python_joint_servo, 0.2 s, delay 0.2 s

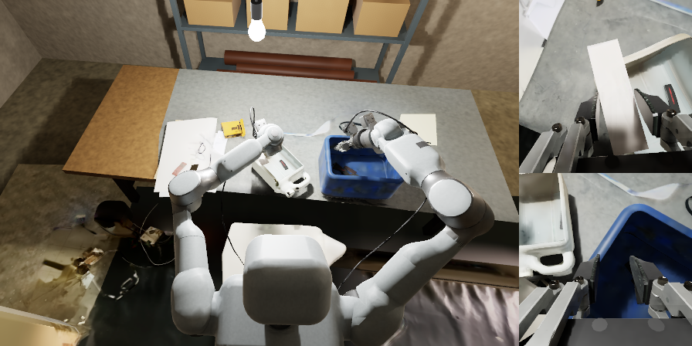R joints 76 54 -128 77 117 -33 -23, 669 -263 256, 46 27 -85, 51 -86 0, 35. L joints -28 -77 58 -62 -149 19 -80, 706 73 149, 40 15 -90, 36 -93 0, 38. Camera -115 38 1240, 55 2 -84, 3 -100 -1
right.servo_j([1.324, 0.950, -2.243, 1.349, 2.035, -0.585, -0.409])
right.gripper.move(0.035)
left.servo_j([-0.482, -1.336, 1.012, -1.079, -2.603, 0.329, -1.399])
left.gripper.move(0.038)

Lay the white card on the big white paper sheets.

right.servo_j([1.272, 1.172, -2.168, 1.505, 2.611, -0.501, 0.145])
left.servo_j([-0.473, -1.149, 1.028, -1.084, -2.553, 0.430, -1.294])
left.gripper.move(0.000)
